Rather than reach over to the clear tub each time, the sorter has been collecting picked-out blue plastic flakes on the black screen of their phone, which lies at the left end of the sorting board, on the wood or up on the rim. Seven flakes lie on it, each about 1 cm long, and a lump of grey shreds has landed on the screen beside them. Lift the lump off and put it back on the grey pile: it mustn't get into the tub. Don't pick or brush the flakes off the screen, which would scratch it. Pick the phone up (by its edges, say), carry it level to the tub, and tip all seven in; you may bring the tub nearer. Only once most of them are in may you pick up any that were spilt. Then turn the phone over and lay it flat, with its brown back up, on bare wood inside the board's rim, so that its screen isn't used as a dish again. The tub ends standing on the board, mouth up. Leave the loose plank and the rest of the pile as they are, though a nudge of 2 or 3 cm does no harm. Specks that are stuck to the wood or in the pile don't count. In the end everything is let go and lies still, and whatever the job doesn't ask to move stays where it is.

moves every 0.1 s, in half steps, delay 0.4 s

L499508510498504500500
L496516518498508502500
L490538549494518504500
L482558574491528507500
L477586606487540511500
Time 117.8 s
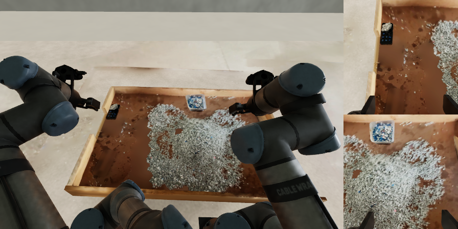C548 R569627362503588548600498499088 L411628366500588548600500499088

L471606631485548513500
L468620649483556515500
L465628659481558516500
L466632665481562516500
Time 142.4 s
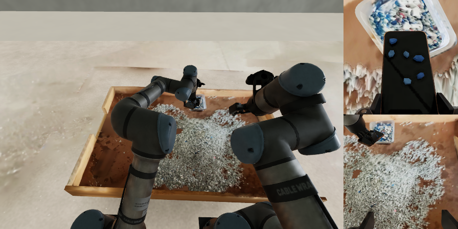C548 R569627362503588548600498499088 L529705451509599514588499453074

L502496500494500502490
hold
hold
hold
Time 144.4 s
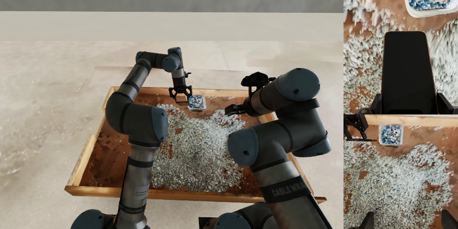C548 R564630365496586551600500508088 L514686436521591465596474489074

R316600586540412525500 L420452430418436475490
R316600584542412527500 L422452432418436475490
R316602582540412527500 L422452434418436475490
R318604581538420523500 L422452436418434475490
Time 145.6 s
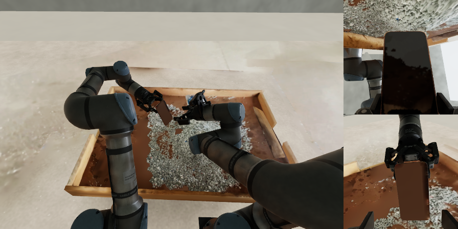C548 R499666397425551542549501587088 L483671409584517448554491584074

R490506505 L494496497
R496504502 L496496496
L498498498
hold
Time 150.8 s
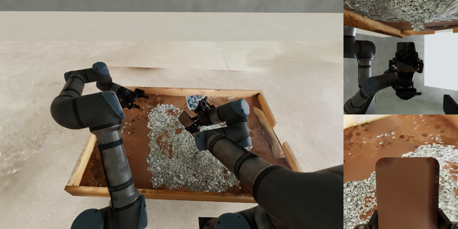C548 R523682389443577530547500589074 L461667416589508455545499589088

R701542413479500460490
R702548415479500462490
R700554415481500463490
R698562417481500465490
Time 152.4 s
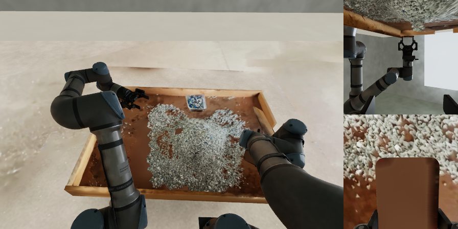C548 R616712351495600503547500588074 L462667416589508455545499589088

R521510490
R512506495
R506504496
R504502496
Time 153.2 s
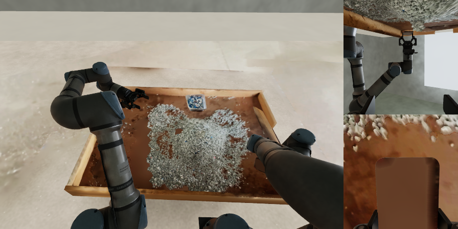C548 R630720345500600500547500588074 L462667416589508455545499589088

hold
hold
R503510508
R505520514
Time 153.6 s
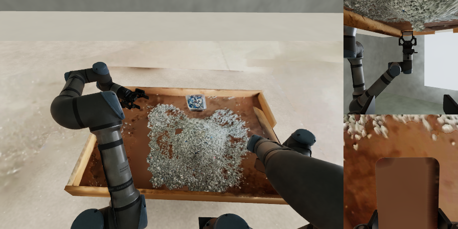C548 R631720344500600500547500588074 L462667416589508455545499589088

R510538525
R515554535
R515556531
R512554525
R507548517
R505540512
R503530508
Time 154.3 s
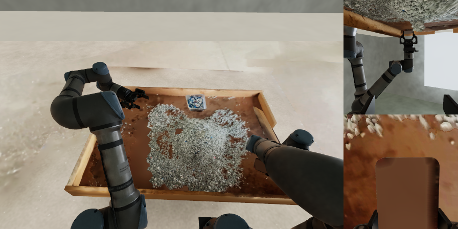C548 R632724347500600500547500588074 L462667416589508455545499589088

R500520504
R500512502
R498506500
hold
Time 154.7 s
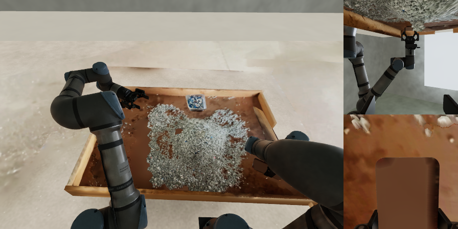C548 R633731349500600500547500588074 L462667416589508455545499589088

hold
hold
hold
hold
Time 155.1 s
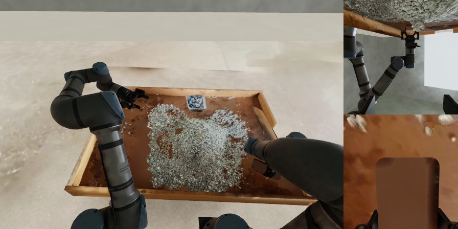C548 R633732349500600500547500588074 L462667416589508455545499589088

R500500500500500500514
R500498500500500500514
R500498500500500500514
R500498500500500500514
R500486500500500500512
R500474502
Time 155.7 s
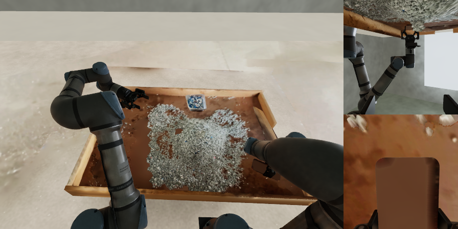C548 R633732349500600500547500588074 L462667416589508455545499589088

R502436502
R502404502
R502378502
R500360500
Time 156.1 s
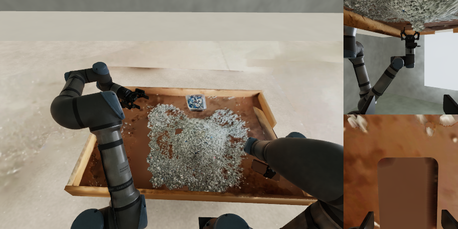C548 R633732349500600500547500588087 L462667416589508455545499589088

R500376500
R500396500
R500430500
R500458500
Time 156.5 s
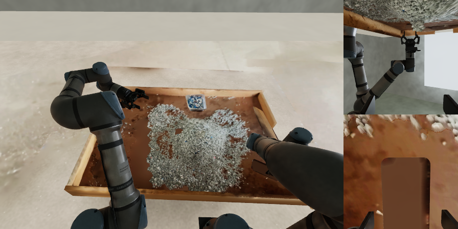C548 R633722349500600500547500588087 L462667416589508455545499589088

R500476500
R500488500
R502494500
R502496502
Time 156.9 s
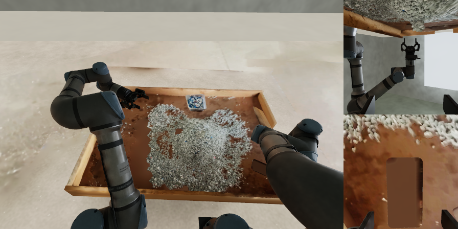C548 R633709349500600500547500588087 L462667416589508455545499589088

hold
hold
hold
hold
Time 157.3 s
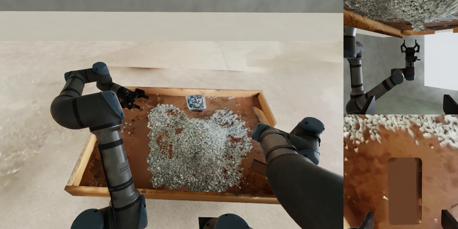C548 R633707349500600500547500588087 L462667416589508455545499589088

hold
hold
hold
hold
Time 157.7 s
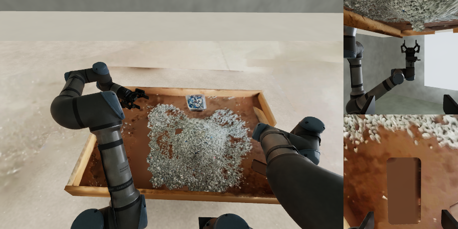C548 R633707349500600500547500588087 L462667416589508455545499589088

hold
hold
hold
hold
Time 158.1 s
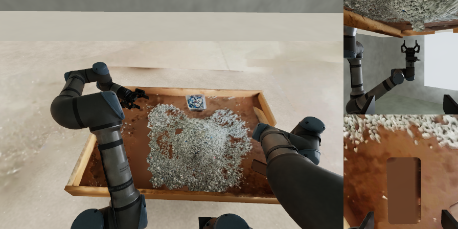C548 R633707349500600500547500588087 L462667416589508455545499589088

hold
hold
hold
hold
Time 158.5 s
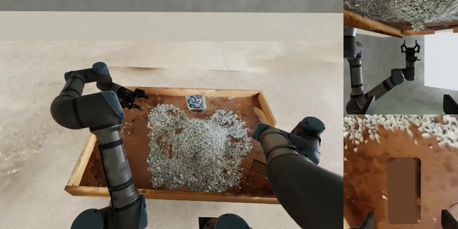C548 R633707349500600500547500588087 L462667416589508455545499589088

done
